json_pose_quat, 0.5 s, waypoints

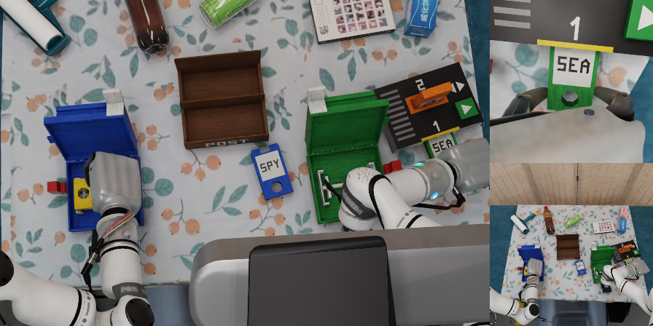R 381 -397 25, 16 10 -98, 34 -94 -4, 54, tips -9 66 129, -8 140 137, -14 92 79, -32 91 75, -51 96 71. L 375 211 45, -1 30 -95, 99 -10 -5, 54, tips -4 61 136, -2 135 144, 8 87 85, 26 89 81, 44 95 78. Camera 203 -7 1102, 19 -1 -98, -8 -100 0
{"right": {"position": [0.381, -0.397, 0.025], "rotation": [0.034, -0.981, -0.170, -0.087], "gripper": 0.054, "thumb": [-0.009, 0.066, 0.129], "index": [-0.008, 0.140, 0.137], "middle": [-0.014, 0.092, 0.079], "ring": [-0.032, 0.091, 0.075], "little": [-0.051, 0.096, 0.071]}, "left": {"position": [0.375, 0.211, 0.045], "rotation": [0.118, -0.736, -0.660, -0.098], "gripper": 0.054, "thumb": [-0.004, 0.061, 0.136], "index": [-0.002, 0.135, 0.144], "middle": [0.008, 0.087, 0.085], "ring": [0.026, 0.089, 0.081], "little": [0.044, 0.095, 0.078]}}

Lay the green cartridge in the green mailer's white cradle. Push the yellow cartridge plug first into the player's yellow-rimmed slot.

{"right": {"position": [0.340, -0.409, 0.035], "rotation": [0.029, -0.981, -0.172, -0.084], "gripper": 0.009}, "left": {"position": [0.373, 0.186, 0.080], "rotation": [0.042, -0.734, -0.677, -0.018], "gripper": 0.008}}
